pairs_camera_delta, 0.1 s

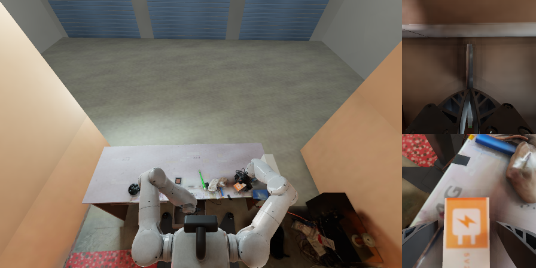R 303 398 1236, -28 72 64, -55 -66 51, 79. L -78 592 1194, -1 62 78, -100 2 -3, 8. Camera 1246, 1 -62 -78

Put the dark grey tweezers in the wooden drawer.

R: position x=+0 y=+4 z=+5 rotation rx=+0.0 ry=-0.1 rz=-0.2 grip=-4 | L: position x=+0 y=+7 z=+10 rotation rx=+0.1 ry=+0.0 rz=+0.1 grip=-8
